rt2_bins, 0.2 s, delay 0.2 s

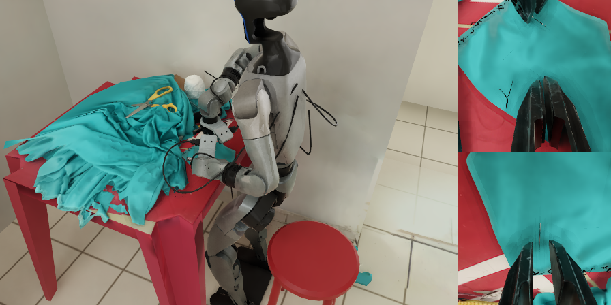R 194 -32 14, 1 -1 -100, 44 90 0, 13. L 158 49 10, 25 -73 -63, -95 -31 -2, 0. Camera -277 880 848, 31 -70 -64, -91 -41 0

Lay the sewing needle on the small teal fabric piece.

0 128 129 133 128 128 129 200 128 128 128 128 128 128 255
